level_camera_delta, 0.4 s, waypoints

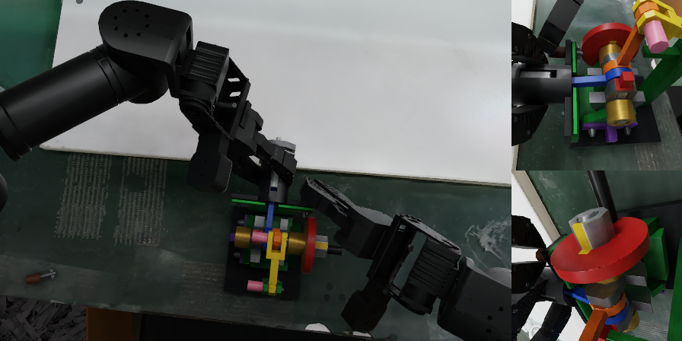R 93 820 125, -46 70 55, -80 -60 10, 16. L 30 827 146, 45 84 -31, -86 50 10, 50. Camera 893, 0 98 19, 100 0 0

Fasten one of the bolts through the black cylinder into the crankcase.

R499500498500500500515 L500500500501500499459
